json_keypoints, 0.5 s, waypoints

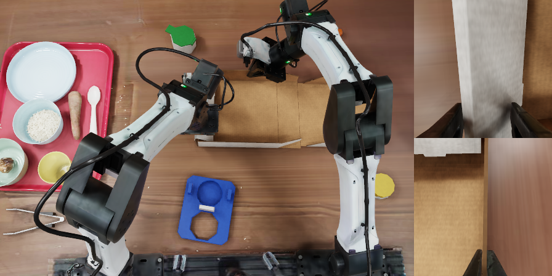R 479 -77 42, -1 57 -82, 100 -5 -5, 2. L 337 58 48, 14 -11 -98, -6 -99 11, 36. Camera 45 44 905, 29 0 -96, -2 -100 -1
{"right": {"points": [480.2, -145.7, 140.8, 467.5, -76.6, 42.9, 489.9, -77.6, 41.8]}, "left": {"points": [320.6, 71.5, 165.5, 335.4, 30.0, 50.5, 339.1, 85.6, 44.5]}}

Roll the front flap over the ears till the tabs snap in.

{"right": {"points": [480.8, -147.6, 140.4, 468.5, -78.6, 42.4, 488.5, -79.6, 41.2]}, "left": {"points": [328.6, 57.4, 150.0, 345.8, 30.6, 32.1, 348.3, 76.1, 30.9]}}
